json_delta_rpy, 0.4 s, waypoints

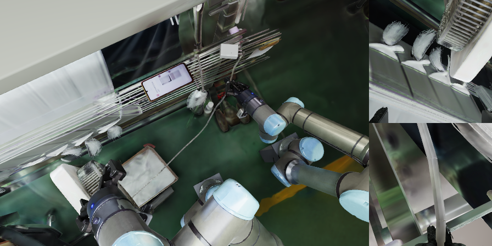R 452 -24 696, 90 9 -43, 12 89 43, 7. L 269 536 1096, 50 35 -79, -58 81 -1, 88. Camera 211 318 1667, 16 -8 -98, -45 -89 0

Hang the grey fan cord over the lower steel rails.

{"right": {"position": {"x": -0.8, "y": -1.8, "z": -9.0}, "rotation": {"roll": 0.5, "pitch": 0.7, "yaw": 0.0}, "grip": 0.00}, "left": {"position": {"x": 0.2, "y": -0.1, "z": 0.0}}}
